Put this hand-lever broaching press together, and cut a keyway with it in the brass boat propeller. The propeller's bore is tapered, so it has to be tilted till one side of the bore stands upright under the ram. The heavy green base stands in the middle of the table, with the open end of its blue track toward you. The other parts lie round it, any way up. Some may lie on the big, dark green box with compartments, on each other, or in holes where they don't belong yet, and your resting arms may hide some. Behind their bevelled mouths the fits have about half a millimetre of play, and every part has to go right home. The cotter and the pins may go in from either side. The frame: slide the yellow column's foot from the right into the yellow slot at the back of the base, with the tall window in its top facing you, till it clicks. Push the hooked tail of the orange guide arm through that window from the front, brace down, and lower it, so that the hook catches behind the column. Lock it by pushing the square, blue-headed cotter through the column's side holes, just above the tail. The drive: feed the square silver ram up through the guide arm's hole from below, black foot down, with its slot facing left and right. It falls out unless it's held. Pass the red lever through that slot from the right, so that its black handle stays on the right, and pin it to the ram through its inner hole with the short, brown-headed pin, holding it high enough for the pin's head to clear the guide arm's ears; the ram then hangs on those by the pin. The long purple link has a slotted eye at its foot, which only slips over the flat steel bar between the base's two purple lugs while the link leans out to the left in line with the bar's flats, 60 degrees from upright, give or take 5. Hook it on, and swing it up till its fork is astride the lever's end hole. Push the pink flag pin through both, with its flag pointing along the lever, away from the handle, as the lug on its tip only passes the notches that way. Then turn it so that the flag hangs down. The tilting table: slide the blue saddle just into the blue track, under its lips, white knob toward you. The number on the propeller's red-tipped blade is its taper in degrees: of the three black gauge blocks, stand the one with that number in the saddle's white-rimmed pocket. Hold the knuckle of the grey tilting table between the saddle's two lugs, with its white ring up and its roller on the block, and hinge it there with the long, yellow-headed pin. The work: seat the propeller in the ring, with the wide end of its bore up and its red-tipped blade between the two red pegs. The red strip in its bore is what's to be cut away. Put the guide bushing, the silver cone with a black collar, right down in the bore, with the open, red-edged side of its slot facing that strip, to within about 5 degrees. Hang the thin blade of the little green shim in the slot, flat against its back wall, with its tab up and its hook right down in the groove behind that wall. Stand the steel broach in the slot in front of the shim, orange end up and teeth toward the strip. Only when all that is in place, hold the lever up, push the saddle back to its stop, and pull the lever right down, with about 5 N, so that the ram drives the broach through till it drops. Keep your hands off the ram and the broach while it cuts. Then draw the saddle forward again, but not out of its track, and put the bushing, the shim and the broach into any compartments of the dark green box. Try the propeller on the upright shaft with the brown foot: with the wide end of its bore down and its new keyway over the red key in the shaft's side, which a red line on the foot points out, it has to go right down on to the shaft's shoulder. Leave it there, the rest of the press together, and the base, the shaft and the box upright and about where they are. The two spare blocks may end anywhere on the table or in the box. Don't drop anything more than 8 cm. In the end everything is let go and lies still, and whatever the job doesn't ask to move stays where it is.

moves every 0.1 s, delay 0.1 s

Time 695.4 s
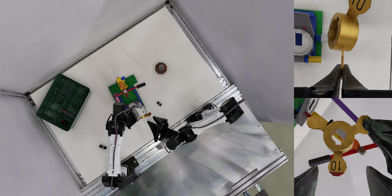C585 R503809238416543533447422467063 L485809241559578520553481417003

L508495495499502495498
L505497496499501496498
L503498498
hold
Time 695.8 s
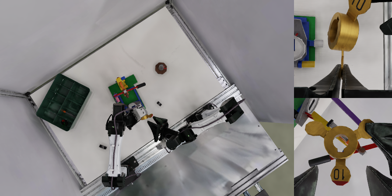C585 R503809238416543533447422467063 L487808239563575517550477417003

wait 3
R498499500499499500500
R496497500498499500500
R489500503497499500500
R484503506496499500500
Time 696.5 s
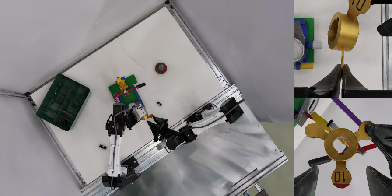C585 R503809238416543532447422466063 L488807239564575517550477417003

R482503506496499500500
R482503505496499501500
R484501501497498502500
R485500500497498502500
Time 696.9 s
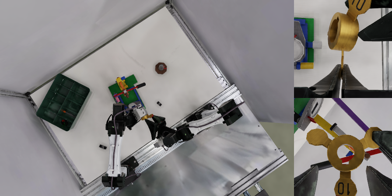C585 R500812240417545533445422468063 L488807239564575517550477417003

R488499501498499502500
R489499502
R489499502
R488501503
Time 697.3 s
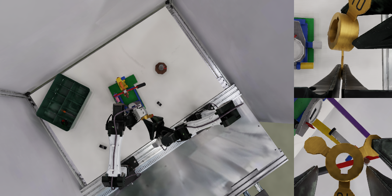C585 R497813240416545532446422468063 L488807239564575517550477417003

R489501503499500501500
R491500502
R493498501
R494496500
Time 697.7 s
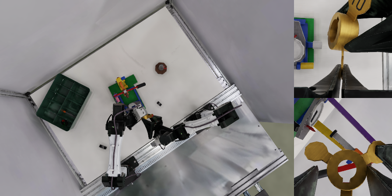C585 R495815241417545532445423468063 L488807239564575517550477417003

R495495500
R495495501
R495495501
R496495500
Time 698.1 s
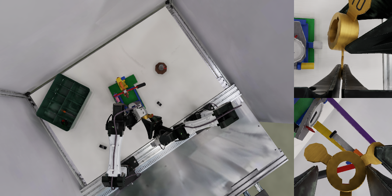C585 R495815241417545532446423468063 L488807239564575518550477416003

R496495500
R497495499
R497495499499499502460
R498496499500499501460
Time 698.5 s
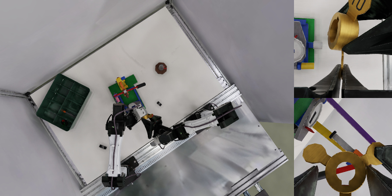C585 R494814241417545532446422468059 L488807239564575518550477416003

R499498499500500501460
R501500500500500500460
R501500500500500500460
R501500500500500500460
